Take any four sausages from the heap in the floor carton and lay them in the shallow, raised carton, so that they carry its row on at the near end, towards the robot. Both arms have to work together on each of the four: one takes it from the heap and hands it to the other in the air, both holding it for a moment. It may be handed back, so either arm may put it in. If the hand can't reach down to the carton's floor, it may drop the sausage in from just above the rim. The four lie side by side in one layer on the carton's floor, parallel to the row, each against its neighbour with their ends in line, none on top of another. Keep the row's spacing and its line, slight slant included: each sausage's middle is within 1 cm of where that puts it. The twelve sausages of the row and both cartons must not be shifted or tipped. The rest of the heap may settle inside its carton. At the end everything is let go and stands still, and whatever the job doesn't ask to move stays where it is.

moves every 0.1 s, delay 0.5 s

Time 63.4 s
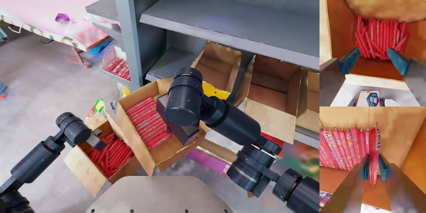C553 R510642319495600505556507417016e566600289 L418700332496599512585510449044e388633263 E500552

R494502504501500501523 L494526500
R489503508503499502520 L495521501
R489503510503499502520 L497511501
R491502511503500502514 L499503500
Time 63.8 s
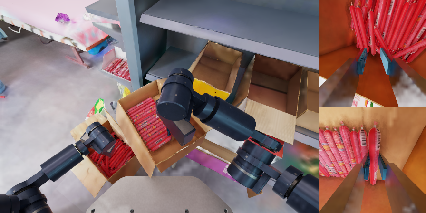C553 R510646319499600499554500416020e566598290 L416716328476597504590523464026e398633266 E500552

R496501507
hold
R498489499501500500500
R496478498503500500500
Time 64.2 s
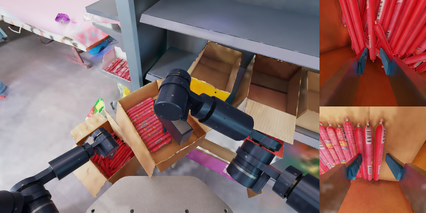C553 R507647321496600501555503416057e565597290 L413727327473596503590526466026e401632268 E500552

R494470495511499503486
R494466491517499505486
R495472489518499505495
R496478491517499505500e507508499
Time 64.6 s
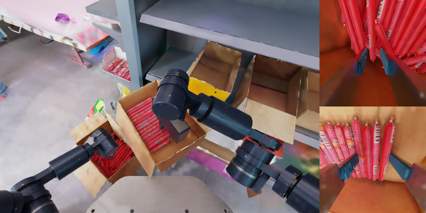C553 R506646323495600504555506416061e565597290 L413727327473596503590526466026e401632268 E500552

R499489495509499503500e506503501
R501498499
hold
hold
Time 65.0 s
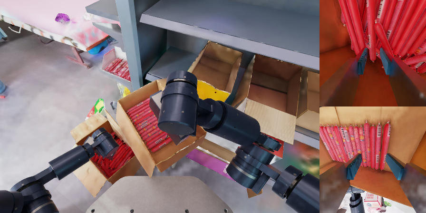C553 R503633320490597521555523419048e565597290 L413727327473596503590526466026e401632268 E500552

hold
L499503500
L498507500
L498508501
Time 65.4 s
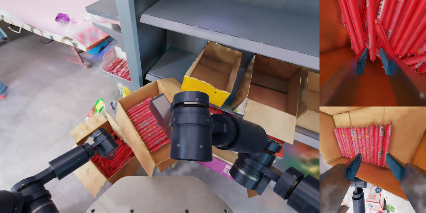C553 R502629318487594532554534423048e566599290 L413727327473596503590526466026e401632268 E500552

L497508501
L497508500
L498509500499500500500
L499507501
L499504501
L499504500
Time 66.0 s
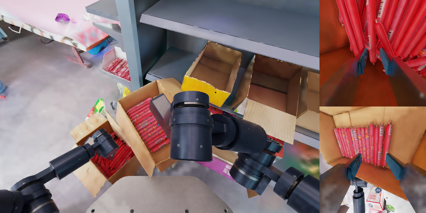C553 R502629318487594532554534423048e566599290 L412729328473596503590526466026e401631269 E500552

L499504500
L499504500
L499504500
L499504500
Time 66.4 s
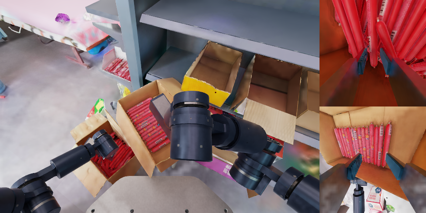C553 R502629318487594532554534423048e566599290 L411732328473596503590527465026e402631270 E500552

L499504500
L499504501
L499504500
L500502500
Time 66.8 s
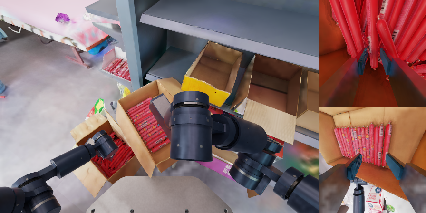C553 R502629318487594532554534423048e566599290 L411734328472596502590527465026e402630271 E500552

hold
L501500500500500500483
L501500500500500500483
L500500500500500500493
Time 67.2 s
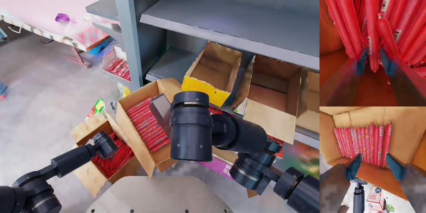C553 R502629318487594532554534423048e566599290 L410736328473596503590527465026e402630272 E500552

L500500500500500500493
L500500500500500500493
hold
hold
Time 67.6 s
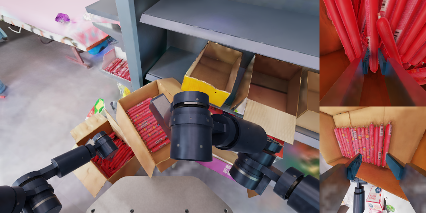C553 R502629318487594532554534423048e566599290 L410736328473596502590527465016e402630272 E500552

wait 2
R496487507507494502500 L501489500
R491474513514489503500 L503477500
R488470516518486504500 L504464500
R487470517520484505500 L504455499
R486472517520484506500 L505446499
R485474516520484505500e516511500 L507440500
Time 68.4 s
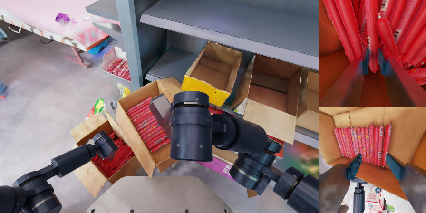C553 R502628319486593534555536425048e567599290 L411735328473596503590526465016e402630271 E500552

R484477516520484505500e516516496 L507438502501500498490
R483479514519484506500 L507438502501501496490
R484480514519484505500 L506438505502503493490
R483481514520484505500e526515496 L506438508504505491490
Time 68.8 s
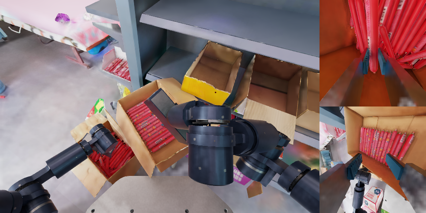C553 R497616325470580552566556451048e572597293 L413718329473596503590526466016e399632268 E500552

R483482514520484505500e526519492 L505438509505506488490e497495508
R483484513519485506500 L505438510506507486490e497493511
R483485512518485505500 L507438512507508484490
R484486512517486504500 L510438513507509482490
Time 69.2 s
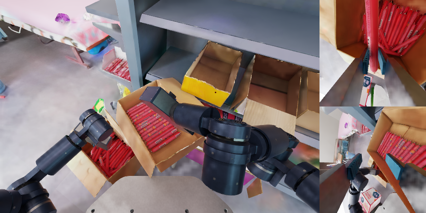C553 R489606332450559563569571487048e582601293 L416691329478597504591522465016e398631270 E500552

R492492507509492503500e511506496 L517440512508509481490
R499499502e501507495 L524442511508509480490
L534446509508510480490e500486517
L541450508509510480490e499488514
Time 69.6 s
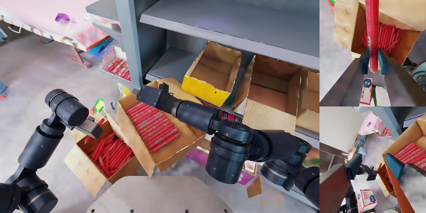C553 R481597337431536563562574526048e593607292 L419665333497599513590508457016e397628274 E500552

L546456507508510480490
L550460505508510481490
L547465504507509483490
L543468504506508484490e505498502
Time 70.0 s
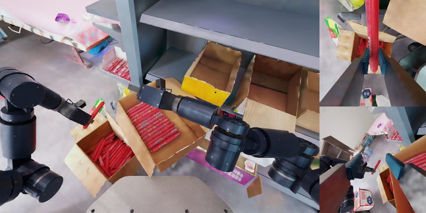C553 R479595339424526560557572540047e598608291 L427640338527594521583489445016e398623281 E500552

L537473503505507486490e502499501
L531477502505506488490
Re497504497 L526481502504504490490
Re497505496 L521484502503504492490
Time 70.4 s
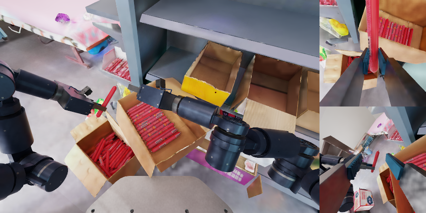C553 R479595339424526559556572540047e598608291 L446623341555579526568474432016e401619285 E500552

L511492501501502496490
L503498500
hold
hold
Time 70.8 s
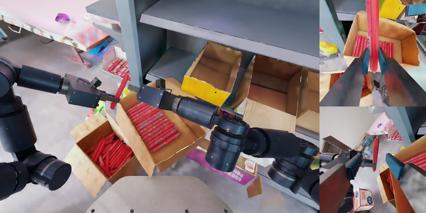C553 R478595339424526559556572540047e598609291 L461611342572565525556468423016e404619285 E500552

R493505509500499499500
R485510518499498498500
R482510519
R481509518500499499500
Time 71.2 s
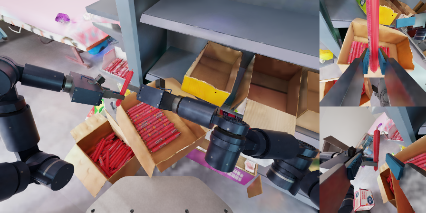C553 R478595339424526559556572540047e597609290 L465608342576560524552466421016e407619285 E500552

R483507513
R486505509e485503496
R492503505500499500461e490505495
R497501501499500500461
R500500499499500500478
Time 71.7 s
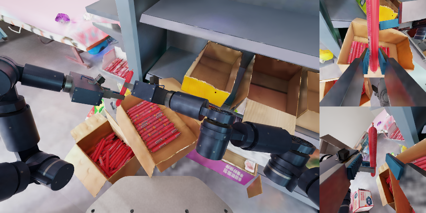C553 R472599347424529558557572540047e594607292 L466608342576560524552466421016e407619285 E500552

R500500499500500500493
R500500500500500500493
R500500500500500500493
hold
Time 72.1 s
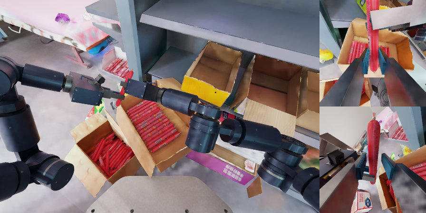C553 R468600349423529557557571541023e590607291 L465608342576560524552466421016e407619285 E500552

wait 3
L500501500500500500521
L500500500500500500521
L500500500500500500510
hold
hold
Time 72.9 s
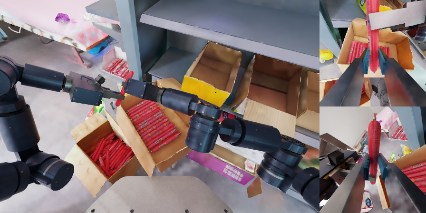C553 R468600350423529557557571540016e590607291 L465609342576560524552466422016e407619285 E500552

hold
L489492496
L478483493
R511504491493505498490 L470476491
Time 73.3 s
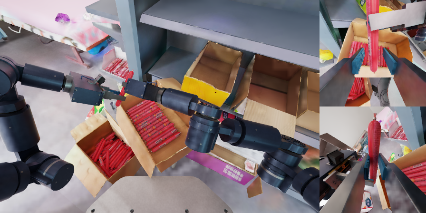C553 R468600350423529557557571540016e590607291 L466608342576560524552466421036e406618286 E500552

R521508481486511496490 L466473489
R526509475482513495490 L467474490501500500540
R529509472480514494490 L470477491501500500540e464486511
R530510471480515494490e471501492 L476481493501500501539e460488507
R530510472480515494490e468500490 L480485494501500501518
R528513472479515494490 L490492497
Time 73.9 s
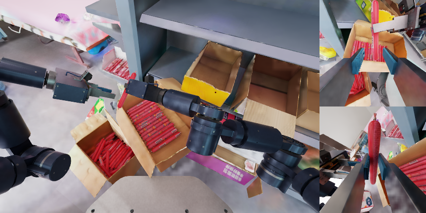C553 R473602346429537560562573528016e587607291 L454599338576560524552465422036e400614290 E500552

R528516473480515494490 L497498500e482498499
R527520475480515494490 Le480499497
R525523476480515494490
R524528478480514494490
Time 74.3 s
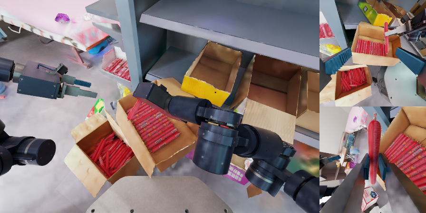C553 R484606336445558560570571495016e579607289 L445592336576560524552466422090e390609293 E500552

R523531480480514494490e496499499
R520532483481514494490e502499503 Le488499498
R519532486483512494490 Le487499498
R515527489486510496490
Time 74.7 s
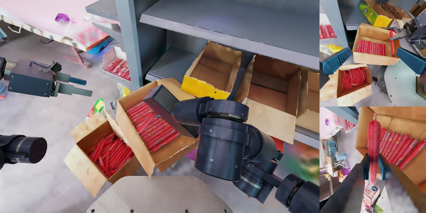C553 R496614325463579549570558459016e569605286 L443590335576560525552467421092e384608293 E500552

R512522490488509497490
R506512495493505498490e507498506
R501504499e508495508
hold
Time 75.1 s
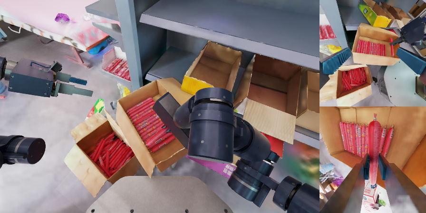C553 R507629317481594528561534429016e567606285 L443590335576560525552467421092e382608293 E500552

hold
hold
hold
hold
